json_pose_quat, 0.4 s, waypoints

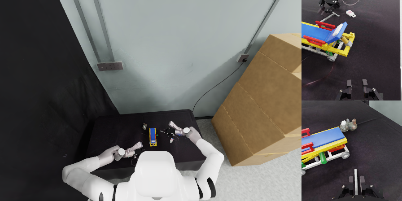R 536 -147 37, 40 77 -49, 89 -46 0, 15. L 336 80 53, 25 -73 -64, -94 -33 0, 24. Camera -58 14 1181, 67 -3 -74, -7 -100 -3
{"right": {"position": [0.536, -0.147, 0.037], "rotation": [0.262, -0.738, -0.449, -0.430], "gripper": 0.015}, "left": {"position": [0.336, 0.080, 0.053], "rotation": [0.247, 0.738, -0.525, 0.346], "gripper": 0.024}}

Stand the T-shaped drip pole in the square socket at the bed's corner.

{"right": {"position": [0.540, -0.137, 0.014], "rotation": [0.260, -0.738, -0.451, -0.429], "gripper": 0.014}}
